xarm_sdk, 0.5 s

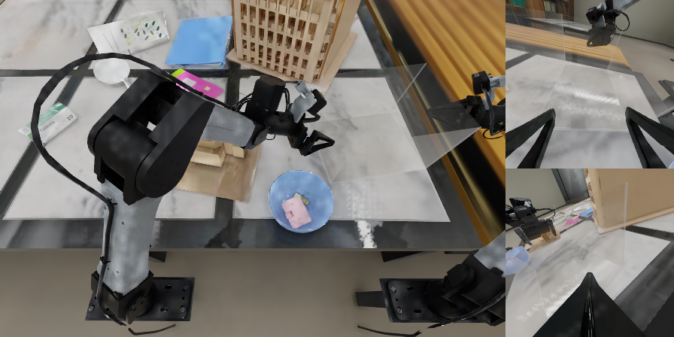R 433 -401 107, 43 85 -29, 82 -51 -27, 0. L 383 -100 97, 11 -95 -30, -97 -17 18, 98. Camera 2 77 556, 50 0 -87, 0 -100 0
right.set_servo_cartesian([433.5, -401.5, 107.4, -137.2, -66.5, 17.9])
right.set_gripper_position(0)
left.set_servo_cartesian([382.6, -100.2, 96.6, 149.5, -69.8, -51.3])
left.set_gripper_position(848)

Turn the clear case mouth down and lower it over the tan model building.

right.set_servo_cartesian([428.9, -405.1, 103.6, -133.4, -64.5, 15.2])
left.set_servo_cartesian([383.4, -92.6, 98.9, 151.3, -71.0, -55.0])
left.set_gripper_position(850)
